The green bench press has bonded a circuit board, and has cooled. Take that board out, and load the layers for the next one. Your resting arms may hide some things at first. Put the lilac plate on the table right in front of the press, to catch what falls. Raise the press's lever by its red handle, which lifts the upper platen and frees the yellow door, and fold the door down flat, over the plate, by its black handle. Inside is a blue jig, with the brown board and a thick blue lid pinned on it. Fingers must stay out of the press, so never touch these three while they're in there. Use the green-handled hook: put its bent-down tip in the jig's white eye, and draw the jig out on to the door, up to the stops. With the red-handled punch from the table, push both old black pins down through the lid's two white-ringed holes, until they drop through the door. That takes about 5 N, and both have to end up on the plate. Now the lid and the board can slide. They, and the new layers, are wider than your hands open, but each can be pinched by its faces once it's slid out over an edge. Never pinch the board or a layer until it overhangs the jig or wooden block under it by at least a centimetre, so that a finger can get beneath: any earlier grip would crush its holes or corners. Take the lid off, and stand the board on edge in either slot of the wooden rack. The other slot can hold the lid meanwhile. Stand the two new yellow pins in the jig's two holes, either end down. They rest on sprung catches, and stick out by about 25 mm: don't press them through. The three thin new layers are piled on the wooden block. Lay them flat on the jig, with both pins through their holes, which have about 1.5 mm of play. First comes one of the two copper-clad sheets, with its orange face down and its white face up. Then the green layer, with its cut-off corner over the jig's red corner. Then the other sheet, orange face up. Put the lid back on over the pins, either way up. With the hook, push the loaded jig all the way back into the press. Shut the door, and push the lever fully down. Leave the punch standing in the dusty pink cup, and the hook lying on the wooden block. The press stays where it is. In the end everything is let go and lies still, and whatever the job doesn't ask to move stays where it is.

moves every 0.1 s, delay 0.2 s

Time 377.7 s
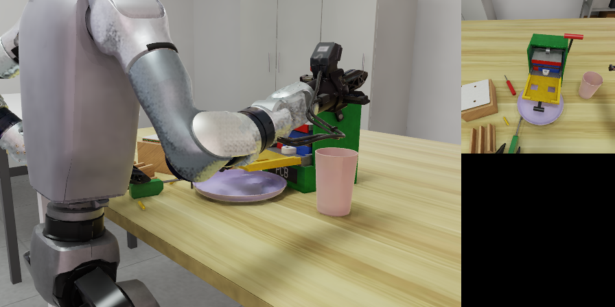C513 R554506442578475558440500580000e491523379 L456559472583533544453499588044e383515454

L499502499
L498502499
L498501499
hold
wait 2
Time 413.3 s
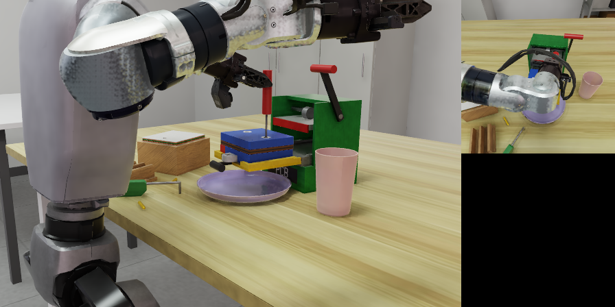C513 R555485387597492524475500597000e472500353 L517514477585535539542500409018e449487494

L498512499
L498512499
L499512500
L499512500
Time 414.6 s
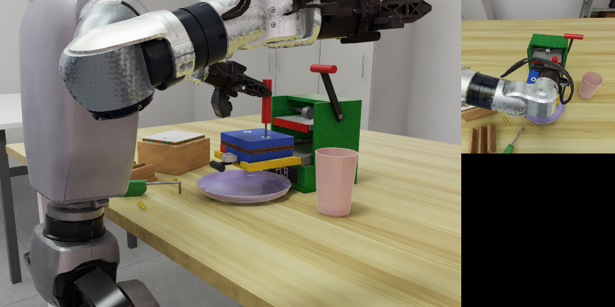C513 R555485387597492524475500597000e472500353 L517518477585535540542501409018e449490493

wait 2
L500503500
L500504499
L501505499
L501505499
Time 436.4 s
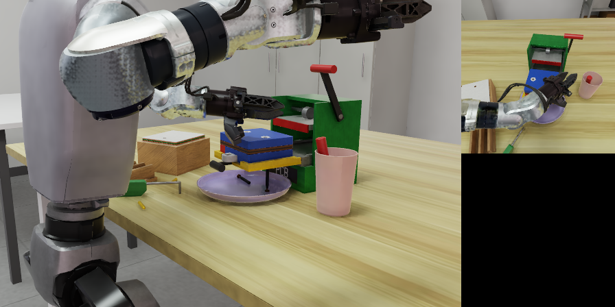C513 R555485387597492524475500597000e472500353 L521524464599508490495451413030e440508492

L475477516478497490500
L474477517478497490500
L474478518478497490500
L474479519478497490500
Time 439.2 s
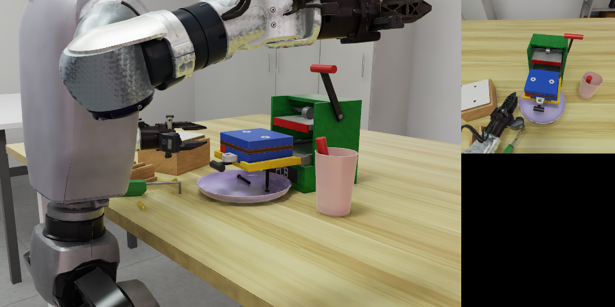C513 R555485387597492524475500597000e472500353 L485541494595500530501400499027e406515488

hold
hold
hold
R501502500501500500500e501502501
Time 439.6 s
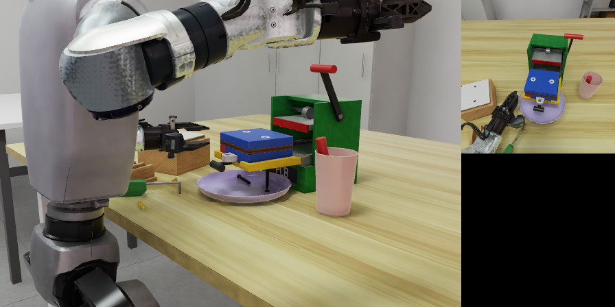C513 R555485387597492524475500597000e472500353 L486542495595501531501400500027e407516488

R502506502503500502500e502504501
R504513505505499505500e505507503
R506520509508498508500e507510504
R507528514510498511500e510513506
R507535521511496514500e512515508
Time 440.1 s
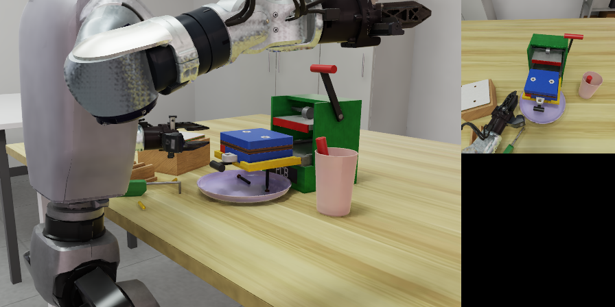C513 R556487389596493525474496597000e474502354 L486542495595501531501400500027e407515488

R506540529511494516500e515516511
R505543537512492518500e517517513
R502546546511490520500e520517516
R498546555510488521500e522516518
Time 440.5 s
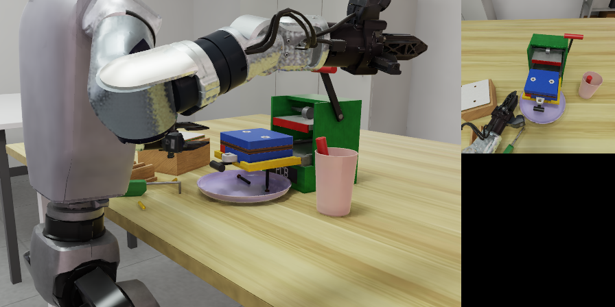C513 R558498396595504530471478593000e478507357 L486542495595501531501400500027e407515488

R492545562508486522500e523514521
R485543569505483522500e524513523
R478539573503481521500e525510525
R471535575500479519500e525507527
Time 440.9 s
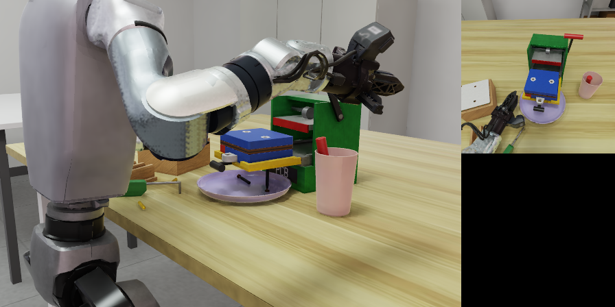C513 R558511416587520545466460585000e486513364 L486542495595501531501400500027e407515488

R465532574497477517500e525504528
R460528570494476515500e524501530
R456525565491476513500e524498530
R454522558489477510500e522495530
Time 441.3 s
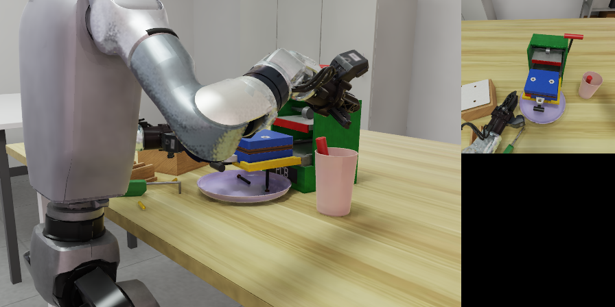C513 R549521441568536564455451575000e496515374 L486542495595501531501400500027e407515488

R454520549487478507500e520493528
R456519540487480505500e518491527
R459517533486481503500e516489525
R464515526486483501500e514488523
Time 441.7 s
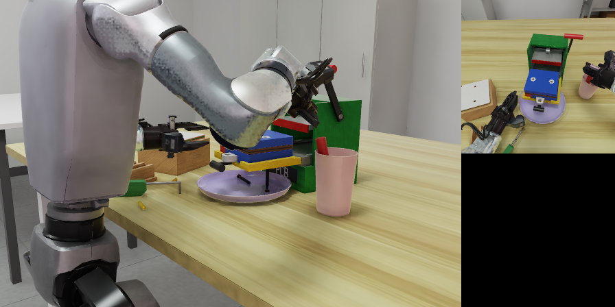C513 R534527461545550574442454567000e503513384 L486542495595501531501400500027e407515488

R468513519487485499500e511488521
R474511514489487498500e509489517
R479508510491490498500e507491514
R485505507493492498500e505492512
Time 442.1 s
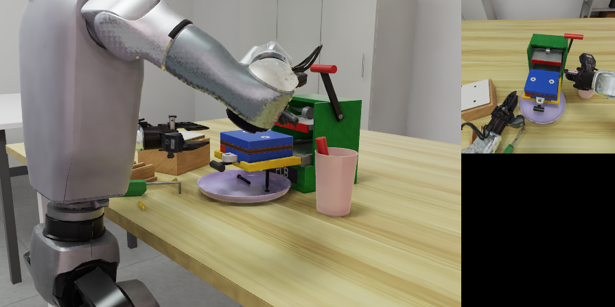C513 R523532469531562572430464561000e508510392 L486542495595501531501400500027e407515488

R490502505495495499500e504495508
R494499504498497499500e502497506
R497496504
R499494503
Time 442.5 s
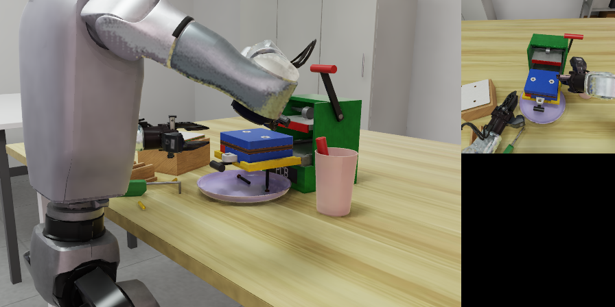C513 R519535471527567569425470559000e509508395 L486542495595501531501400500027e407515488

R498494504
R498494504
R499495503
R499497502
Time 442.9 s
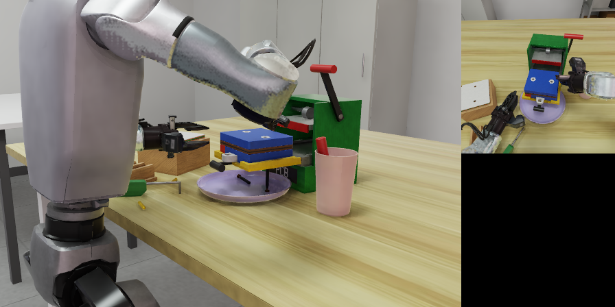C513 R519535471527568569424470558000e509508395 L486542495595501531501400500027e407515488

hold
hold
hold
R500503500500499500538
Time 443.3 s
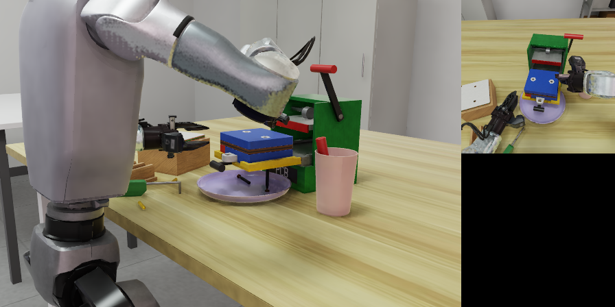C513 R518534472527567569424470558000e510507396 L486542495595501531501400500027e407515488

R500506500500499500538
R501509500500500500527
R502511499499501499507e494513501
R502510499e493515502
R504505499
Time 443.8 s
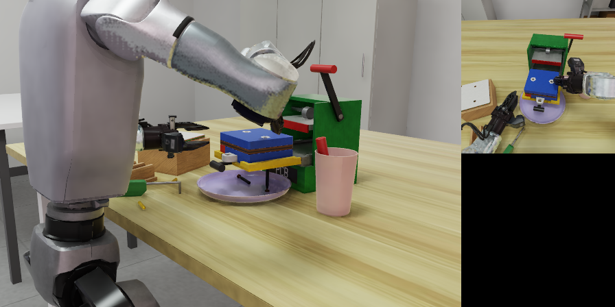C513 R517536472525567570423469556037e509508396 L486542495595501531501400500027e407515488

R507501498
R504501498
R503501499
R502501499
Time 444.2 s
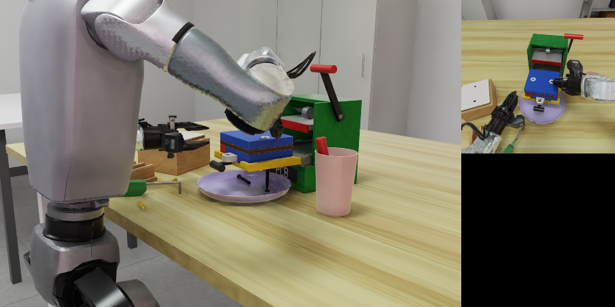C513 R517537472525567570423470557038e508511396 L486542495595501531501400500027e407515488

R502501499
R502500499
hold
hold
hold
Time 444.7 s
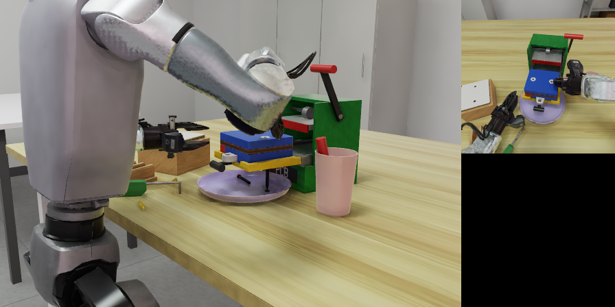C513 R518537472526567570423470557038e508511396 L486542495595501531501400500027e408516488

R501503500 L511499500499499501500
R501505500 L522498500
R500507501 L528498504
R499508501 L527501508
R496505506e493511507 L516503507
R493502511e493512512 L507502504
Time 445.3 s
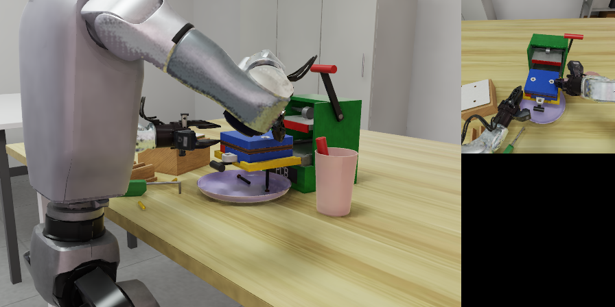C513 R519539472526567569424471558038e507512396 L493541495595501531501400501027e412517488

R491499516 L501500502
R493499516 L502499500
R491500517 L502499500
R490501516 L502499500
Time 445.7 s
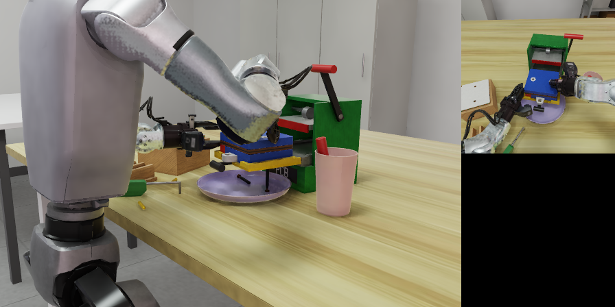C513 R516540476526567569424470557038e505516400 L496542497595502532502400501027e415518488

R491500515e493507516
R491500514e492507515
R495499509
R499500504
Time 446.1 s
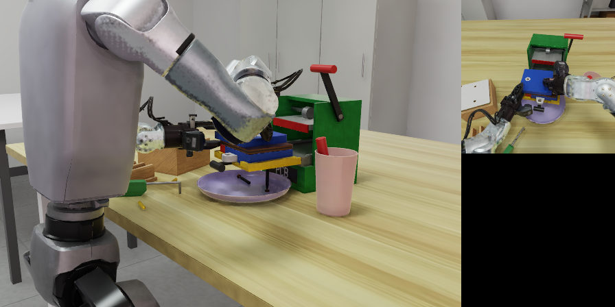C513 R513540481526567569424470558038e504517406 L496542497595502532502400501027e415518488

R498498503
R499495501
R499492500
R498491500
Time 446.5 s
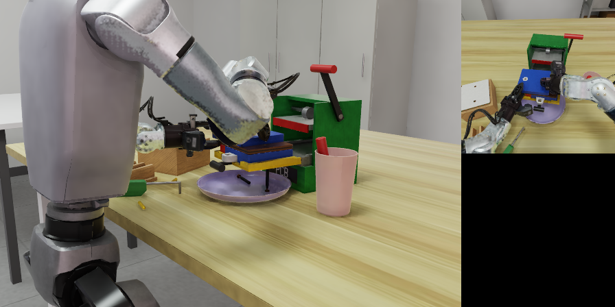C513 R512540483527568569424471558038e502518408 L496542497595502532502400501027e415518488

R497490500
R497490500e497503503
R498490500e496504504
R499493500
